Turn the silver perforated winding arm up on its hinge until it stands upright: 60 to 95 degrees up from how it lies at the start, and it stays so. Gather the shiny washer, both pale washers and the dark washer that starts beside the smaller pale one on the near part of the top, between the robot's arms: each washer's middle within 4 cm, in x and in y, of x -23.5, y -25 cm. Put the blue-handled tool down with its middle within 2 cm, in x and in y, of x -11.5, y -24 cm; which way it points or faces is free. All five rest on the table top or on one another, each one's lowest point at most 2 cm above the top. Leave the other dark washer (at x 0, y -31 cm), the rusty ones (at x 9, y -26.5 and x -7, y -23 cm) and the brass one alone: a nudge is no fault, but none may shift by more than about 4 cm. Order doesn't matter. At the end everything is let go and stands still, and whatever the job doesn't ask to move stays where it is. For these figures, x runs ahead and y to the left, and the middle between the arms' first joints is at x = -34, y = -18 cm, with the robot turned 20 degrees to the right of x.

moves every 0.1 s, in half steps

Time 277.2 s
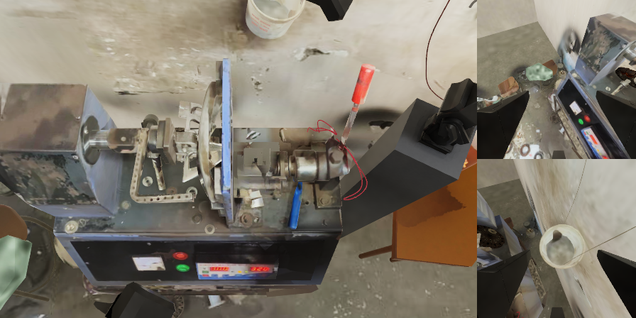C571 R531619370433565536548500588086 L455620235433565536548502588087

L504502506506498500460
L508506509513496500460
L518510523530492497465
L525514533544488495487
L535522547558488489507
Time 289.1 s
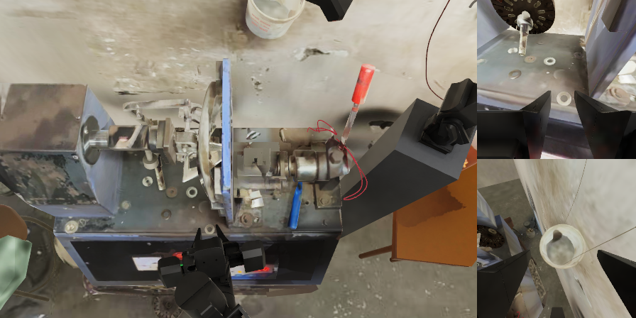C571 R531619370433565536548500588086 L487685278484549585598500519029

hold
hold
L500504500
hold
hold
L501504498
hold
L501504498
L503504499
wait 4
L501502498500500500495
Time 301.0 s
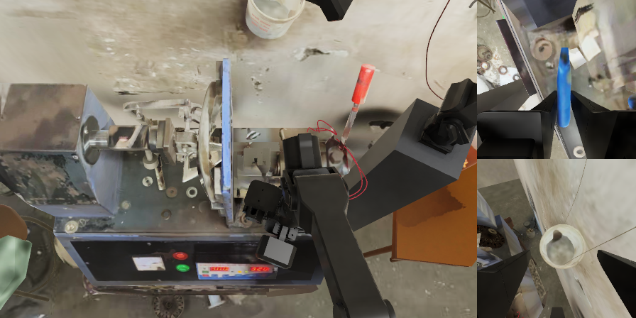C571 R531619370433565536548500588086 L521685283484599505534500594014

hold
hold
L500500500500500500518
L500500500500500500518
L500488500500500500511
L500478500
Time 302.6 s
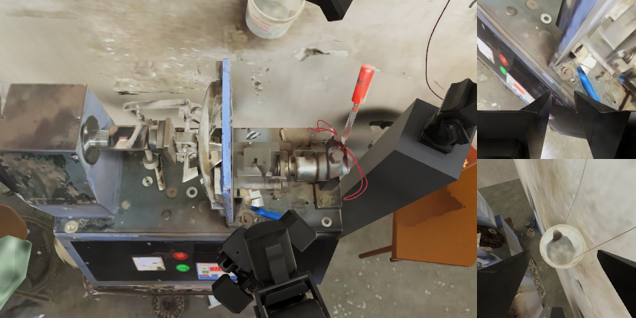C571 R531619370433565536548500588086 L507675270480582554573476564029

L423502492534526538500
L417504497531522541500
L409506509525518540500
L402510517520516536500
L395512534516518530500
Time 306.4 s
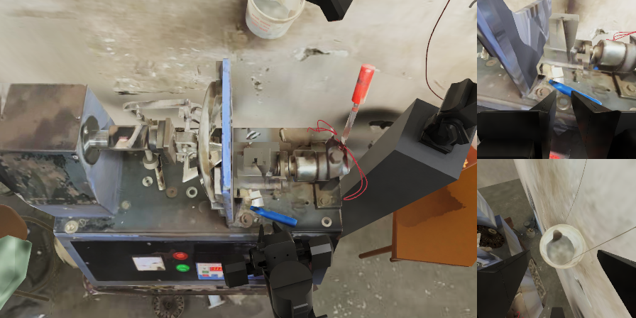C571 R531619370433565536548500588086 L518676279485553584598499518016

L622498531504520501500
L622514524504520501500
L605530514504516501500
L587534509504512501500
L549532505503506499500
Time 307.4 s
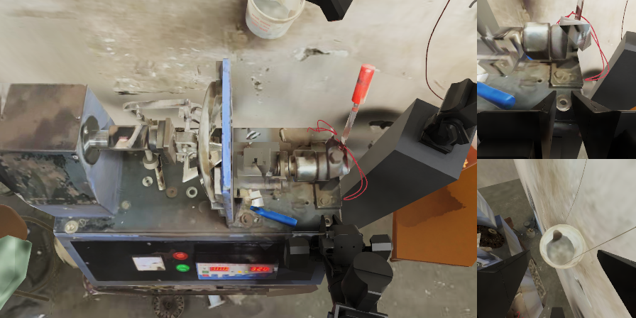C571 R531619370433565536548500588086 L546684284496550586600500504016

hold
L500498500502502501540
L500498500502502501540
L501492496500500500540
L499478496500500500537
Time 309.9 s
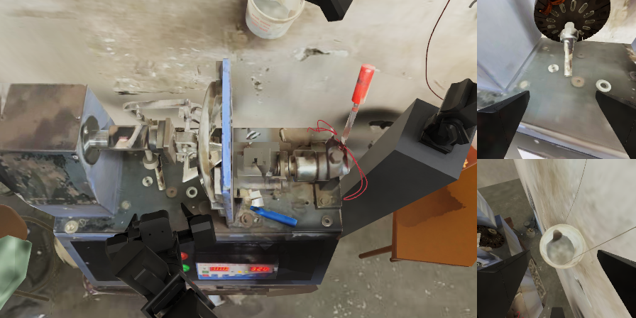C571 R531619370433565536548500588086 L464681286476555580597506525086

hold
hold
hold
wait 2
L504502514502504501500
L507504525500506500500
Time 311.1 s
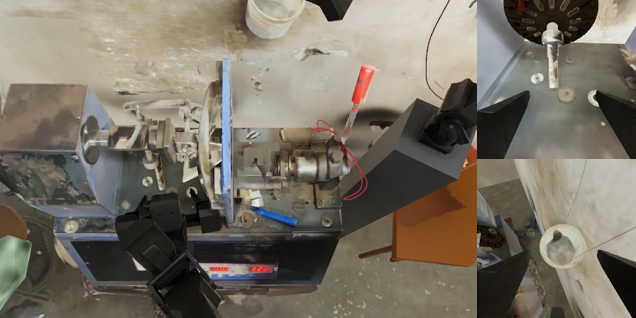C571 R531619370433565536548500588086 L467684295481554582598507518086

L500502481500498500500
L503502463501494498500
L502502448500492500500
L504502440500490500500
L504504440500490500500
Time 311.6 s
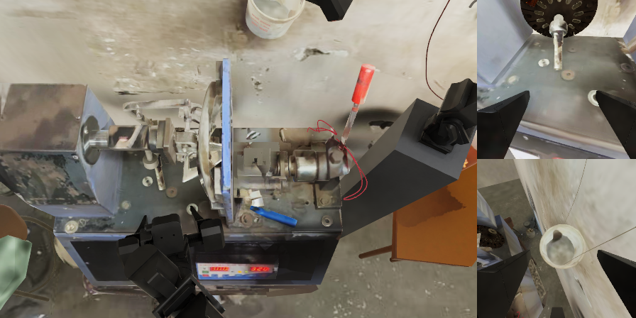C571 R531619370433565536548500588086 L468684284477554581597506523086

L504498455500492500500
L502498469
L507488485
L509478497503498499500
L535484503508500496500
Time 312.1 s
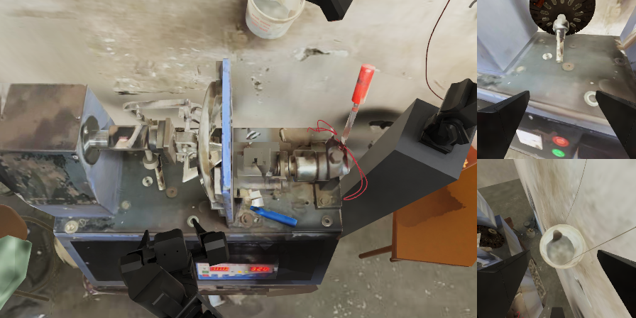C571 R531619370433565536548500588086 L470682279475554580596506526086

L553494506511502493500
L549504505509502492500
L535504503506502494500
L518502502
L504500501
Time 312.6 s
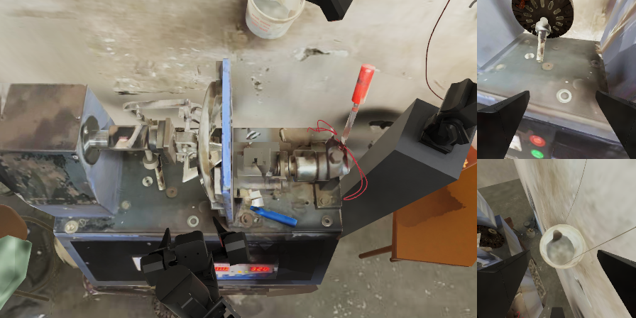C571 R531619370433565536548500588086 L479682280479551584597500525086

hold
hold
hold
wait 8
L500500500500500500460
L501500498500500500460
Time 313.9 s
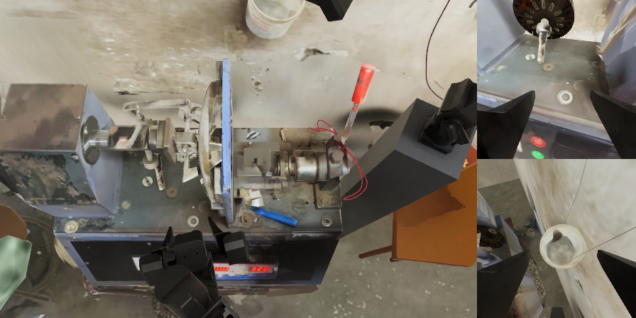C571 R531619370433565536548500588086 L479682280478550584597500525061

L503506509500502500462
L500514519500504500483
L501520517500504500505
L501518511
L499510504
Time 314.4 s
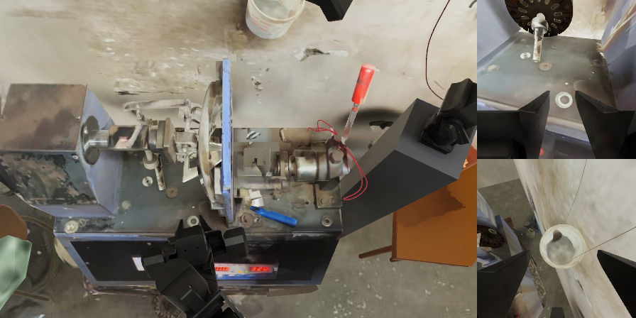C571 R531619370433565536548500588086 L479685283480550584597500523032

hold
hold
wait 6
L500500500500500500495
L501502498500500500495
L502500501500500500491
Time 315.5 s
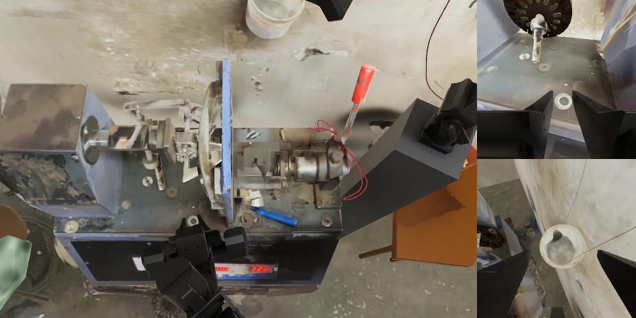C571 R531619370433565536548500588086 L479685283480549585597500523025

L502500501500500500491
L501500498500500500495
L499502497500500500491
L500490500500500500495
L501480498500500500492
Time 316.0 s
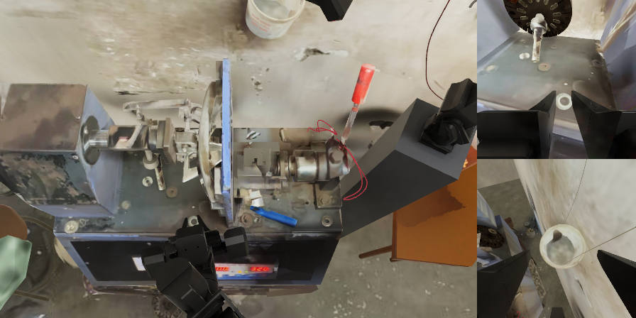C571 R531619370433565536548500588086 L479685283480550584597500523017

L511476491500498500492
L521474486500494500495
L548474473498490499493
L568472465498488499505
L583474470497492501500
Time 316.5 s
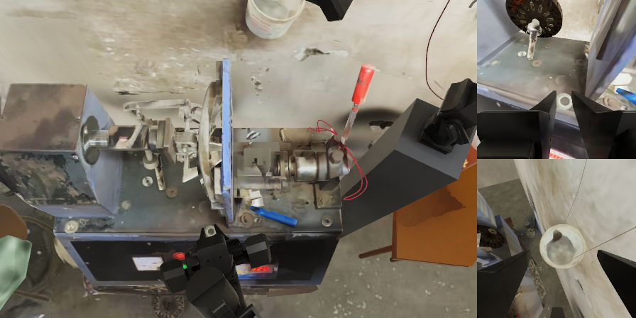C571 R531619370433565536548500588086 L490679276475552581595500530016

L589474478
L606480498498506499500
L618486512500512500500
L624490527502518501500
L624494531504520499500
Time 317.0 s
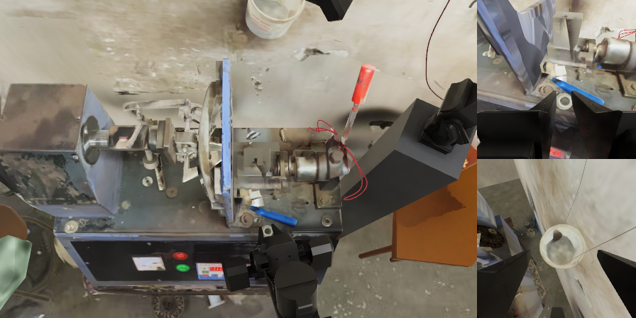C571 R531619370433565536548500588086 L518676278481554582598501522016

L624502531506520500500
L627510530506520500500
L608520522504516499500
L587526515505514497500
L551528510505508497500
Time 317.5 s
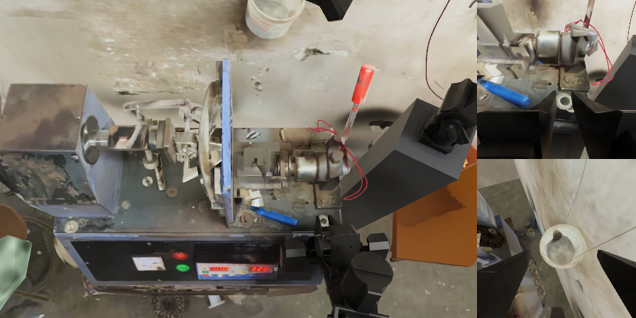C571 R531619370433565536548500588086 L544681283493551586600500508016

L527524507
L507512504
L506502502
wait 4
L501496503
hold
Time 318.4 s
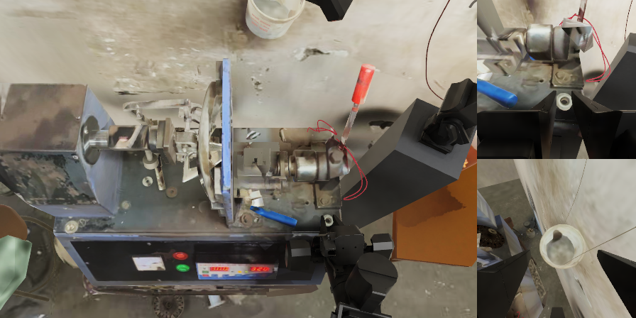C571 R531619370433565536548500588086 L546684283493550586600500508016

L500498500500500500540
L500498500500500500540
L501490498500500500540
L501480498500500500537
L485474487500498500522
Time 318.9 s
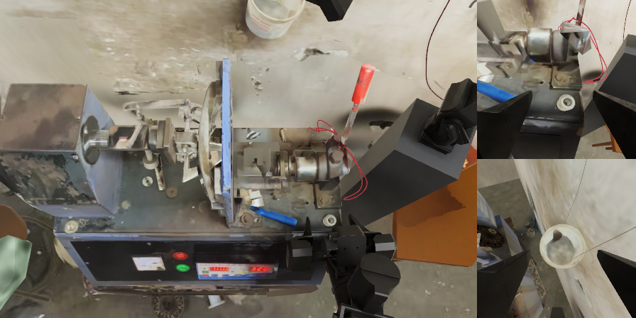C571 R531619370433565536548500588086 L545681283493550586600500508084

L469472478499496502507
L438468463499490502500
L417462457497486501500
L395468454498478499500
L384474457499472497500
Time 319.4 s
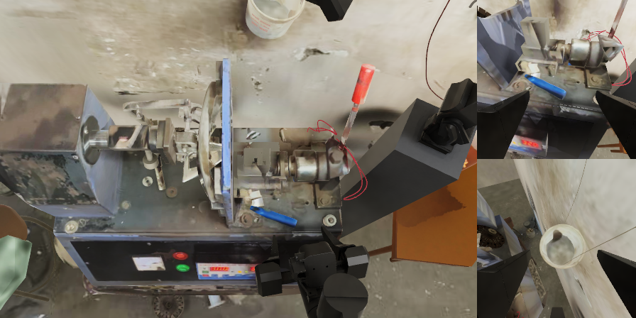C571 R531619370433565536548500588086 L526673273482551584598500521086

L378480461499468496500
L375484464499468496500
L376492475502470494500
L375498483502474494500
L380512500504482495500
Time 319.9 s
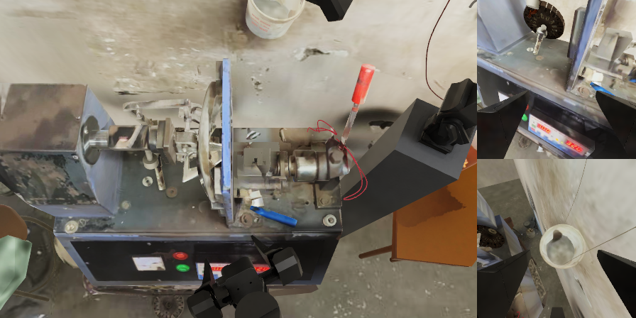C571 R531619370433565536548500588086 L495671267464552577589494545086

L384520513506490496500
L387522531507498498500
L388520542508502501500
L406516550506508502500
L422508555504510501500
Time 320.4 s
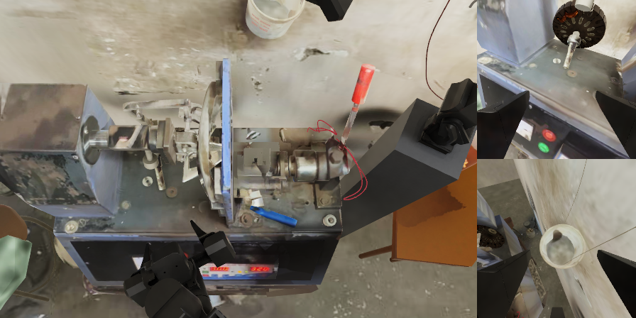C571 R531619370433565536548500588086 L469677276465548580589491544086

L446506571501516503500
L464508585501518504500
L488510597501520504500
L501512597499520502500
L507508571500514500500
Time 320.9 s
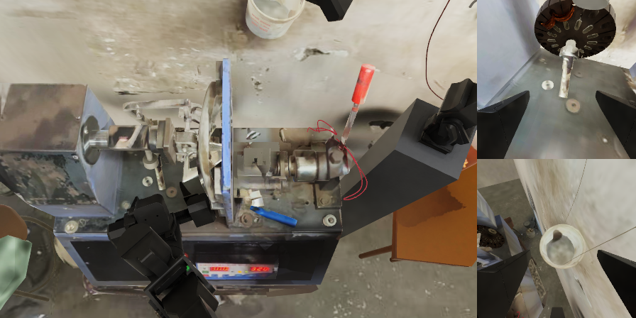C571 R531619370433565536548500588086 L464680297478548585595492530086

L507506544498508499500
L501504517
L502500507
hold
hold
L503502511501504503500
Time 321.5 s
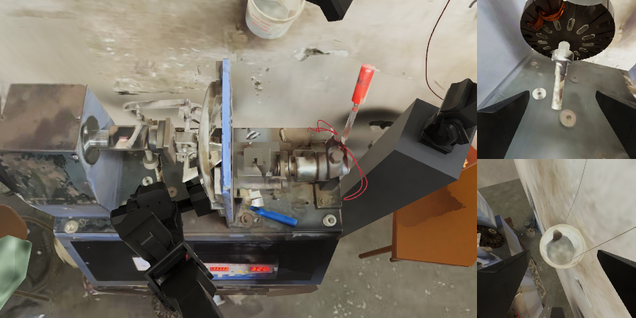C571 R531619370433565536548500588086 L464681301480549585596492527086

L507506523
L507514523500504500500
L507516519498504499500
L500514506
L498508499
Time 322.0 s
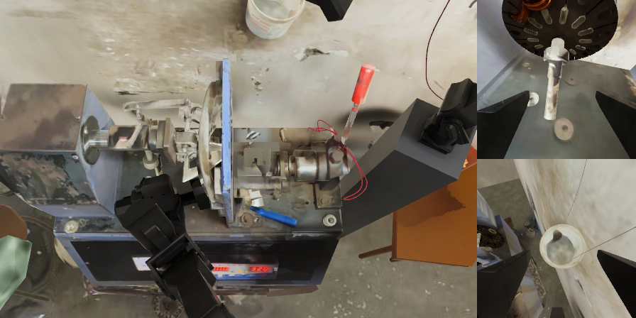C571 R531619370433565536548500588086 L466684305482548586597493524086

L490506480500496500500
L481504467500492500500
L480504464501490498500
L483502469499492497500
L491492482
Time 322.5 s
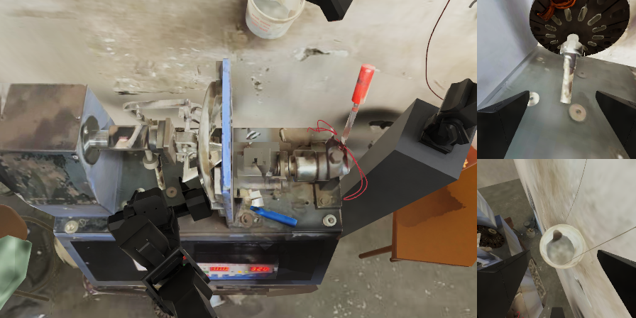C571 R531619370433565536548500588086 L462683299478548585595492529086

L495482490497498501500
L481484479496498507500
L469492465494496511500
L469502465495496509500
L477504474496498507500
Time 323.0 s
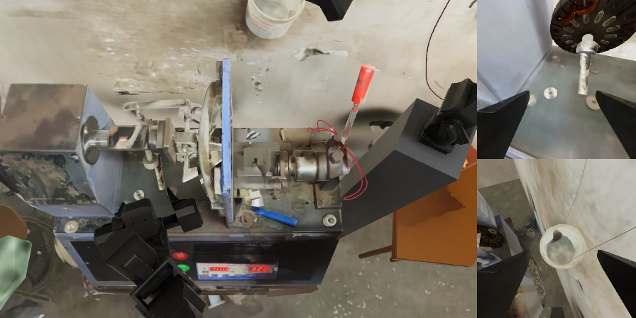C571 R531619370433565536548500588086 L457682293473550583595497532086

L488504486
hold
hold
hold
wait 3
L500498500500500500460
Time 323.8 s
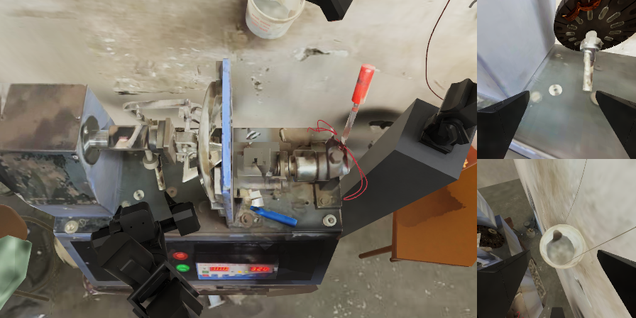C571 R531619370433565536548500588086 L455682291473550582595500532079

L499498502500500500460
L494502506500496500460
L485502514502494501482
L481510521500492500500
L478514524500490500500
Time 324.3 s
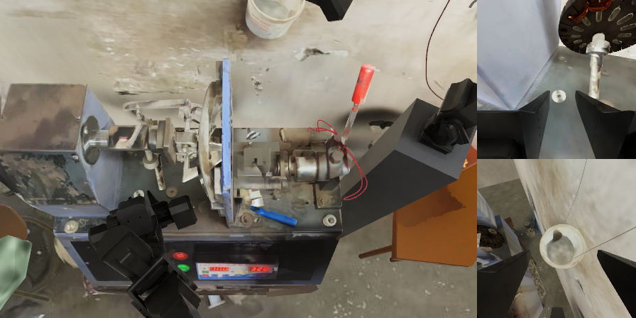C571 R531619370433565536548500588086 L453683294469550581594500535031

L484514518500494500500
L491516510
L497510503
L500504500
L501504498
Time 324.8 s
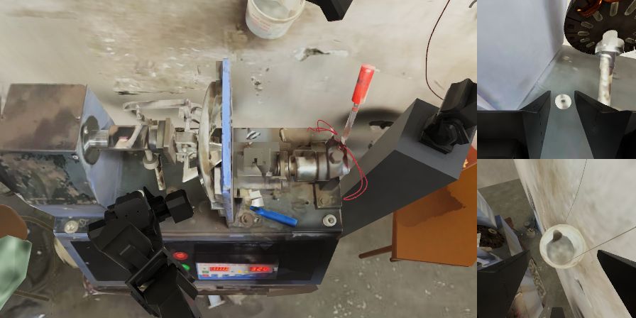C571 R531619370433565536548500588086 L451685296468550581593499537030

hold
L502504501
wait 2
L501502498500498500495
L500500500500500500495
L502502501500500500491
L500500500500500500491
L502502501500500500491
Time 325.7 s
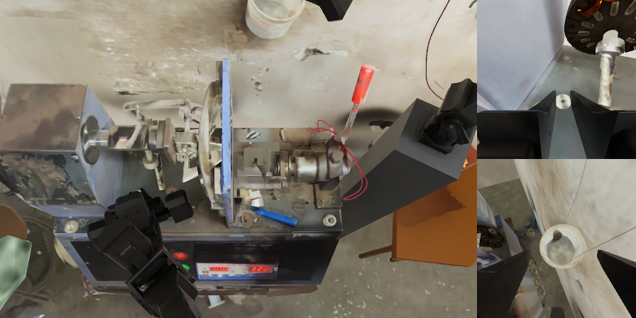C571 R531619370433565536548500588086 L451685296467550580593500538017

L500500500500500500492
L501490498500500500495
L500478500500500500493
L503474484501498498505
L502470473504494499500
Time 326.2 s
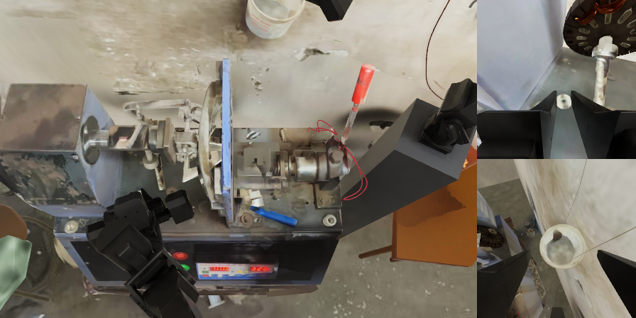C571 R531619370433565536548500588086 L452682294467550580592499538015

L517474453508492496500
L532478439508490494500
L555484434506488494500
L574488438506490494500
L596494451504492495500
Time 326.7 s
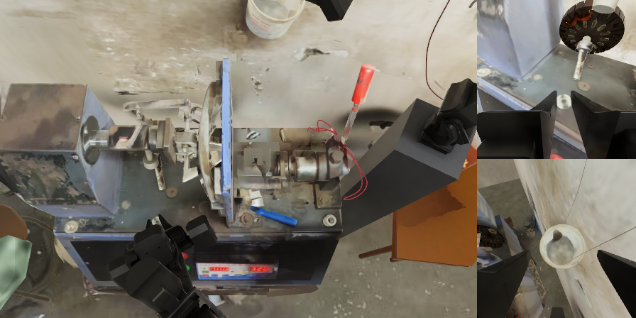C571 R531619370433565536548500588086 L465678280463548580589492546015

L605492460501494496500
L614494473496498499500
L617494481
L612494490497506501500
L610494497497512501500
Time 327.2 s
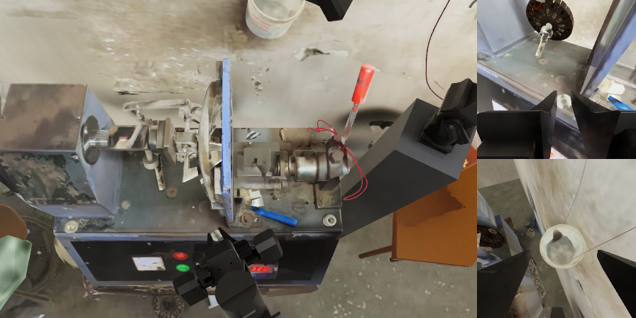C571 R531619370433565536548500588086 L494676275465550579589493544015

L613492509497520503500
L621492516497522503500
L624492525499526504500
L625494529501530504500
L625502529501530504500
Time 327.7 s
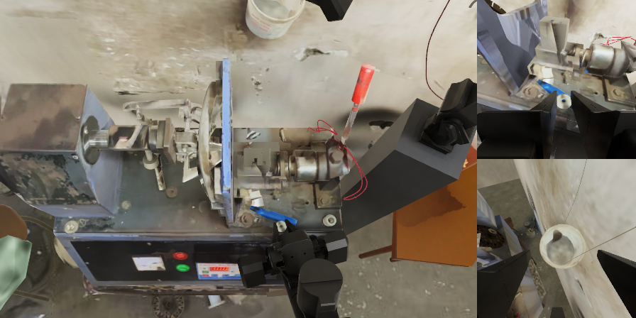C571 R531619370433565536548500588086 L525675280482551584597497523015

L626510528501528504500
L607520521501522503500
L586526515503518503500
L548526509502510501500
L522524505
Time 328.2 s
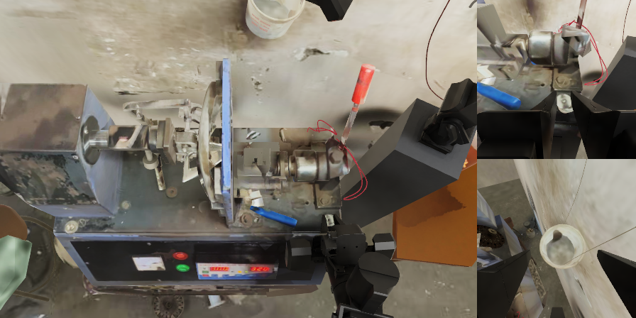C571 R531619370433565536548500588086 L545682283494550586600500507015

L505512504
hold
hold
L499498502
L499498504
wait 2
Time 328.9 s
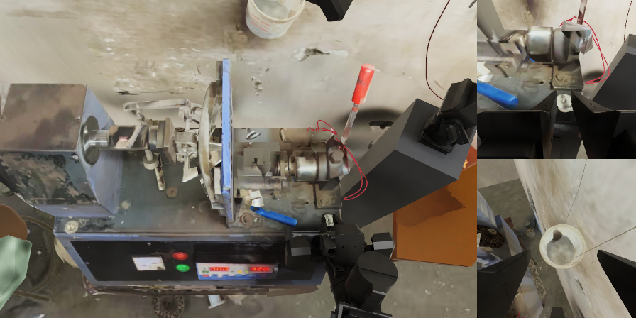C571 R531619370433565536548500588086 L545683284494550586600500507015

hold
hold
L502498501502500501518
L500498500500500500518
L500488494499502502511
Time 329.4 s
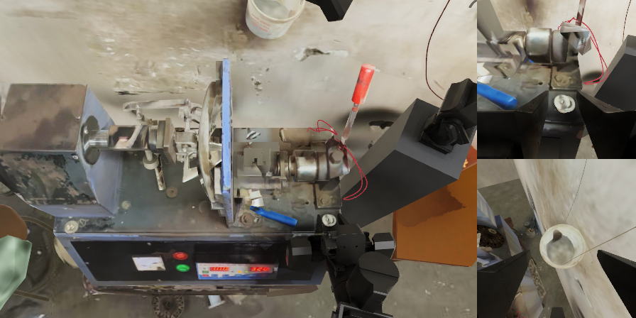C571 R531619370433565536548500588086 L546682284494550586600500507033

L499476491
L500458466
L500444448500504500500
L501454450
L499468464500504500500
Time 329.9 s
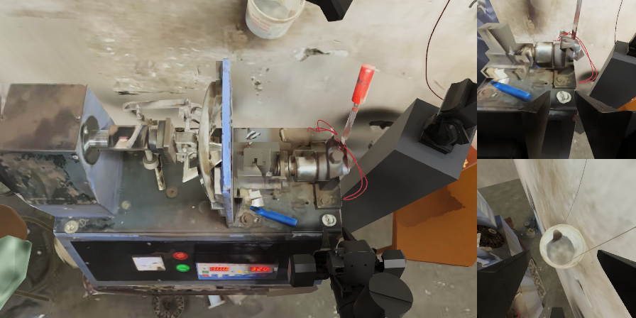C571 R531619370433565536548500588086 L546672276495550586600500505031

L500484481
L498496493
L500498500
hold
hold
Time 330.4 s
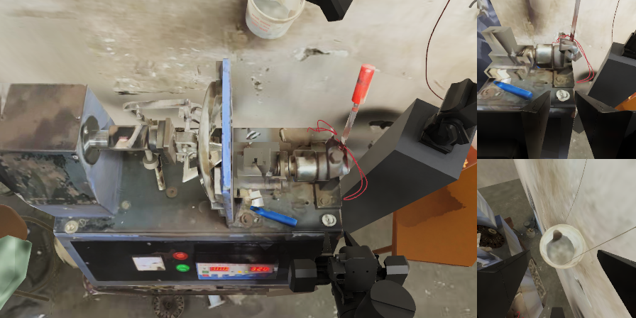C571 R531619370433565536548500588086 L546670274497550587600500504031

hold
hold
hold
hold
hold
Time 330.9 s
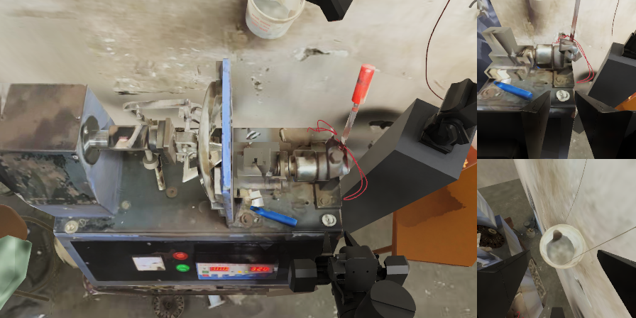C571 R531619370433565536548500588086 L546670274497550587600500504031

hold
hold
hold
hold
hold
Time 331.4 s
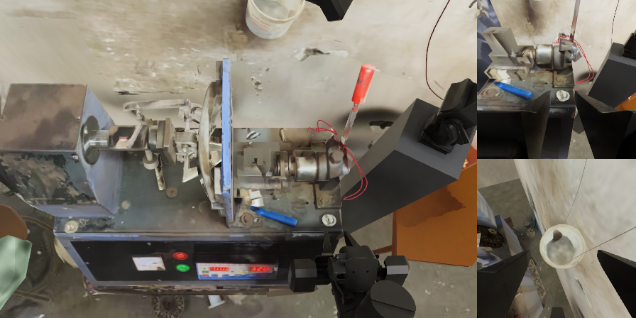C571 R531619370433565536548500588086 L546670274497550587600500504031

done
